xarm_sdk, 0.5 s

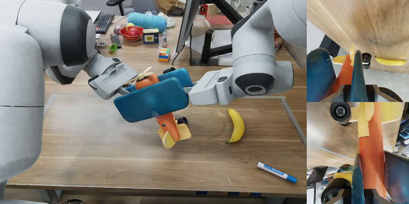R 491 -74 255, 31 87 -39, -89 41 21, 13. L 558 110 182, -45 -80 -39, 89 -40 -20, 15. Camera -151 19 736, 77 2 -64, 2 -100 0
right.set_servo_cartesian([490.9, -73.8, 254.8, 151.3, 63.6, -141.1])
right.set_gripper_position(141)
left.set_servo_cartesian([558.0, 110.4, 181.9, -152.1, 64.0, 91.2])
left.set_gripper_position(162)

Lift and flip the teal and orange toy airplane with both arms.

right.set_servo_cartesian([477.8, -72.4, 224.3, 115.2, 44.5, -171.4])
right.set_gripper_position(0)
left.set_servo_cartesian([513.7, 125.5, 166.9, -116.0, 44.0, 119.6])
left.set_gripper_position(0)
